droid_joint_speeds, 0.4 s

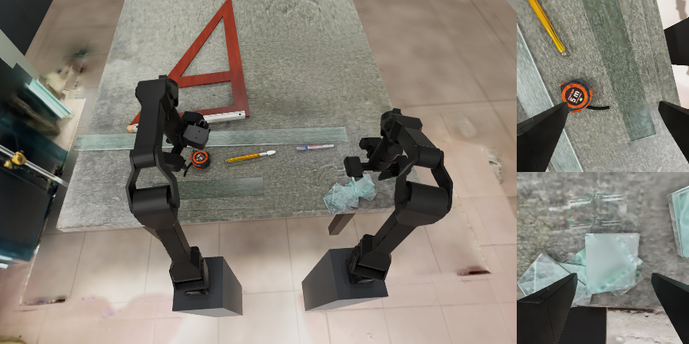R joints -18 100 66 -60 -2 -17, 271 -312 53, -6 5 -100, -1 -100 -5, 73. L joints 4 107 99 -86 7 114, 334 232 160, -5 -12 -99, -94 33 1, 86. Camera -116 44 848, 48 -1 -88, -6 -100 -2

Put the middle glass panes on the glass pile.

[0.01, 0.05, -0.11, 0.16, 0.00, 0.01, 0.14, 0.00, 0.00, 0.00, 0.00, 0.00, 0.00, 0.00]
